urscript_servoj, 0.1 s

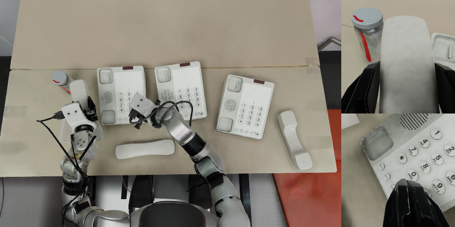R joints -65 3 28 27 15 55 32, 327 147 71, 23 75 -63, 91 -38 -13, 0. L joints -12 45 21 -25 -68 53 40, 339 306 131, 87 32 -38, 35 -93 3, 46. Camera 147 14 863, 22 1 -97, 5 -100 0
servoj([-1.1327, 0.0550, 0.4951, 0.4643, 0.2563, 0.9584, 0.5543]) # right
rq_move(255) # right
servoj([-0.2172, 0.7872, 0.3628, -0.4329, -1.1838, 0.9229, 0.7009]) # left
rq_move(117) # left

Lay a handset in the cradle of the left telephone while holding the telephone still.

servoj([-1.1989, 0.1427, 0.5078, 0.7344, 0.2280, 0.8120, 0.5533]) # right
servoj([-0.2957, 0.7715, 0.2048, -0.3504, -1.0093, 0.7900, 0.5410]) # left
rq_move(254) # left
